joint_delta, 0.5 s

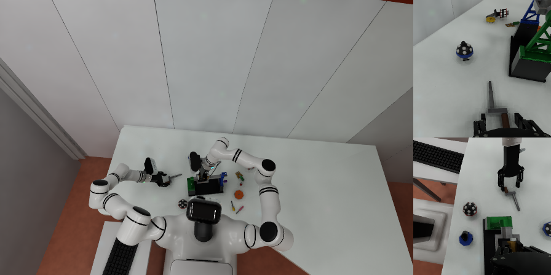R joints 85 97 48 62 89 -79 142, 330 43 186, -5 25 -97, 98 20 0, 17. L joints -31 -75 -24 -52 -155 40 -70, 351 252 34, 26 -56 -79, -91 -42 0, 56. Camera -161 6 1423, 51 2 -86, 8 -100 3

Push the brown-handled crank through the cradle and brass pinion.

R500500500500500500500483 L490463502539503499508501
